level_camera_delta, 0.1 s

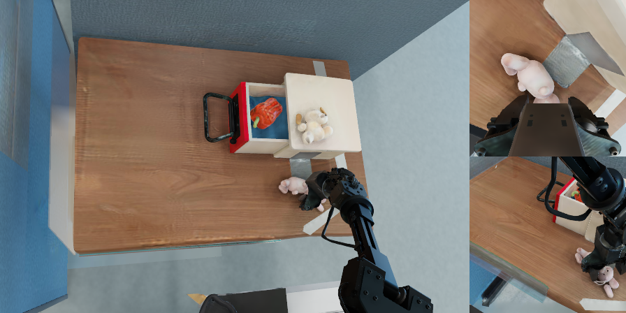R 420 742 147, 12 98 15, 66 -19 72, 50. Camera 766, 31 92 25, 95 -32 0

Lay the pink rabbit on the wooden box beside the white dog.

R501504499499500500457
